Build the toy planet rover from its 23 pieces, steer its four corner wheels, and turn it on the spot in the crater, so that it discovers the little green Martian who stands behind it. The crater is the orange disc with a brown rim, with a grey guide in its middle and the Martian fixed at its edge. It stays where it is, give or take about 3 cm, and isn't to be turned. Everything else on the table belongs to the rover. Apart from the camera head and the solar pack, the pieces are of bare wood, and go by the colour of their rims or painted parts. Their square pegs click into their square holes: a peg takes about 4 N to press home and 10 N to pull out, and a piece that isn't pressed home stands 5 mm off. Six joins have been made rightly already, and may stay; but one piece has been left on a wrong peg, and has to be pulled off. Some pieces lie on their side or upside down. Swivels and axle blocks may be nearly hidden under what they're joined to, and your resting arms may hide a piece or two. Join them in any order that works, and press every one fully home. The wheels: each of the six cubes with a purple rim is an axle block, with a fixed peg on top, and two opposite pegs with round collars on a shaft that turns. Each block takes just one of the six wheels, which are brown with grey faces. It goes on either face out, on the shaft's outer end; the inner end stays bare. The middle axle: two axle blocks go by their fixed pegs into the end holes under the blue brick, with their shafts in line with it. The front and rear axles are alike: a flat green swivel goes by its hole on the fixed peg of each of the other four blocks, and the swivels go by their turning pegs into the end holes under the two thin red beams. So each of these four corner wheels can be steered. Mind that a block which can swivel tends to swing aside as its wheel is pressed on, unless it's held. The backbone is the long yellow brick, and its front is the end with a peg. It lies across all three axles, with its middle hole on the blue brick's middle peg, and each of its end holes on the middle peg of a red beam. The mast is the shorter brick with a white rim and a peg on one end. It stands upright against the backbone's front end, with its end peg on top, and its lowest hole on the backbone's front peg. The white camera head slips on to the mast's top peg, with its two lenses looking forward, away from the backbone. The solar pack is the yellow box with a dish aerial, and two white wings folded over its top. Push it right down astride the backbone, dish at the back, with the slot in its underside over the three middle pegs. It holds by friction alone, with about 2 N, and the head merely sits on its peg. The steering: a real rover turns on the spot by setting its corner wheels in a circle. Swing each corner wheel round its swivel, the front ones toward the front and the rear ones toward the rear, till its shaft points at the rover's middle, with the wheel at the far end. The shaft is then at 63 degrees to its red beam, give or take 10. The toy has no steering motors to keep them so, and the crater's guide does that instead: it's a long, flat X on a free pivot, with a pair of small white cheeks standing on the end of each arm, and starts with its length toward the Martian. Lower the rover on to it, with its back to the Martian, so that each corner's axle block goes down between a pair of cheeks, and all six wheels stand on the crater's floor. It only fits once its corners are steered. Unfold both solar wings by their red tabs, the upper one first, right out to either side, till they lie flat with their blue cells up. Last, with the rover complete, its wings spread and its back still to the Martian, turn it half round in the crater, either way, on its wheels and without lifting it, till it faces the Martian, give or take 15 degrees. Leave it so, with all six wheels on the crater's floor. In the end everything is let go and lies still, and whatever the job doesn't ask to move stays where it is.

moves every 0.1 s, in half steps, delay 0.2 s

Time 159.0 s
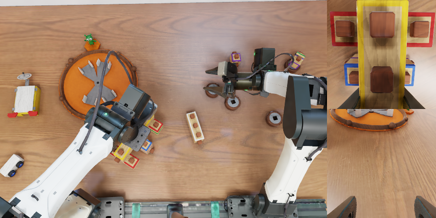C571 R528706344408534517513485598054 L473692296513598517585498447031

L496490502506500499490
L498490503
L499494502
L499496502
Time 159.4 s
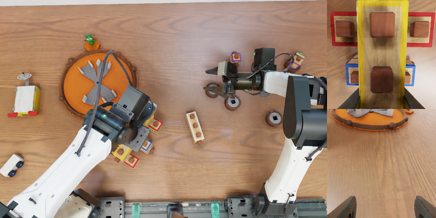C571 R528706344408534517513485598054 L472691296513597519585499447031

hold
hold
hold
hold
